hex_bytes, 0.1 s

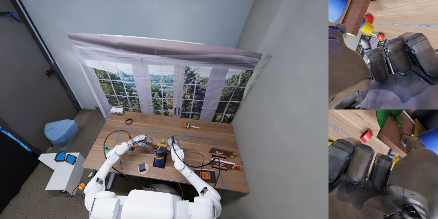R 84 1151 625, -3 100 2, -22 1 -98, 10, tips -40 -159 223, -38 -176 223, -17 -148 123, 4 -150 118, 19 -160 112. L -80 1133 654, 75 64 -14, 18 1 98, 32, tips -69 139 224, -69 181 224, -34 144 124, -13 145 122, 3 152 113. Camera 1280, 3 72 69, 100 -4 0

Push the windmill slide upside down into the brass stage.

800800800800800800CAB800800800800800800800800800800800800800800800800800800800800800A3D800800800800800800800800800800800800800800800
